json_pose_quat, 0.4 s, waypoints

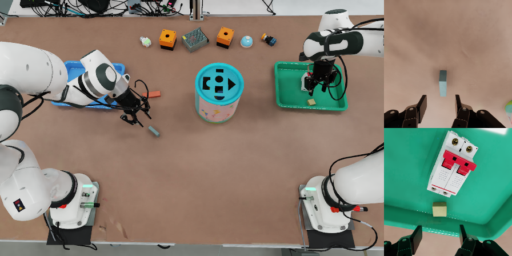R 446 -552 81, -42 -17 -89, 29 -96 5, 61. L 297 237 78, -38 -45 -81, 76 -65 0, 48. Camera -98 3 1024, 36 2 -93, 1 -100 -2
{"right": {"position": [0.446, -0.552, 0.081], "rotation": [0.058, 0.963, 0.135, -0.224], "gripper": 0.061}, "left": {"position": [0.297, 0.237, 0.078], "rotation": [0.128, 0.863, 0.401, -0.280], "gripper": 0.048}}

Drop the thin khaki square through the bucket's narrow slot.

{"right": {"position": [0.451, -0.546, 0.080], "rotation": [0.030, 0.967, 0.133, -0.216], "gripper": 0.062}, "left": {"position": [0.298, 0.237, 0.079], "gripper": 0.047}}
